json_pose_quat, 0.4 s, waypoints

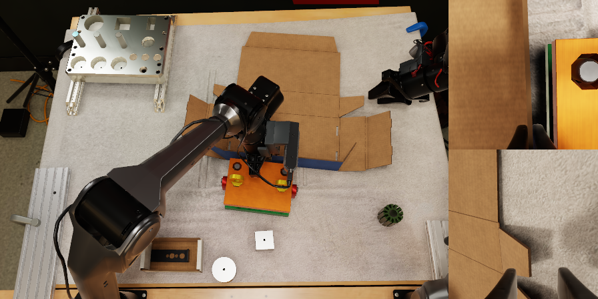R 457 -269 50, 13 60 -79, -7 -79 -61, 26. L 317 -7 51, -4 -25 -97, -99 13 0, 3. Camera 11 33 853, 37 6 -93, 0 -100 -7
{"right": {"position": [0.457, -0.269, 0.050], "rotation": [0.322, -0.944, 0.053, -0.052], "gripper": 0.026}, "left": {"position": [0.317, -0.007, 0.051], "rotation": [0.098, 0.654, -0.746, 0.083], "gripper": 0.003}}

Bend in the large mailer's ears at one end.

{"right": {"position": [0.457, -0.262, 0.043], "rotation": [0.325, -0.943, 0.051, -0.052]}, "left": {"rotation": [0.098, 0.655, -0.745, 0.083], "gripper": 0.000}}
